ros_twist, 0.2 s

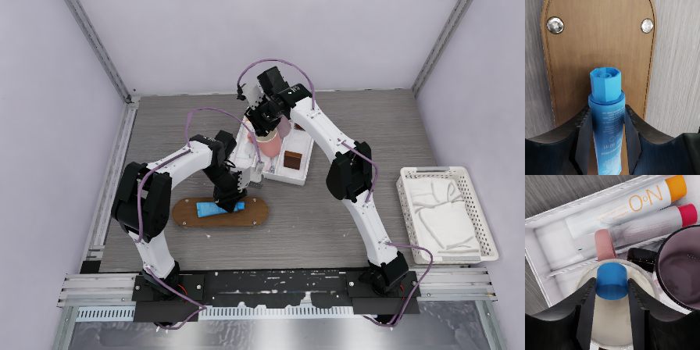R 476 34 126, 33 51 -80, 83 -56 -2, 27. L 234 125 54, -27 -44 -86, -95 0 30, 29. Camera -174 14 960, 50 2 -87, -1 -100 -3

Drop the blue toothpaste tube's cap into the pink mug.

right_twist: {linear: {x: -0.002, y: 0.000, z: -0.001}, angular: {x: 0.00, y: 0.00, z: 0.00}}
right_gripper: {position: 0.000}
left_twist: {linear: {x: -0.003, y: 0.001, z: -0.003}, angular: {x: 0.00, y: 0.01, z: 0.00}}
left_gripper: {position: 0.000}
